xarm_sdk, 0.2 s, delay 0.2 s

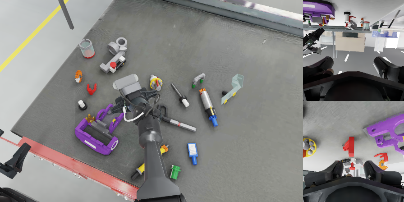R 480 20 90, 53 53 -66, -72 69 -2, 40. L 187 262 156, 99 -10 -6, 10 99 -5, 86. Camera 131 -195 760, 46 17 -87, 35 -94 0
right.set_servo_cartesian([479.7, 20.4, 90.0, -178.6, 48.5, -132.8])
right.set_gripper_position(392)
left.set_servo_cartesian([187.1, 261.7, 155.8, -141.2, 85.2, -147.1])
left.set_gripper_position(850)

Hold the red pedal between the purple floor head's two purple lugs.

right.set_servo_cartesian([490.1, 22.8, 49.3, -179.2, 45.4, -133.8])
right.set_gripper_position(391)
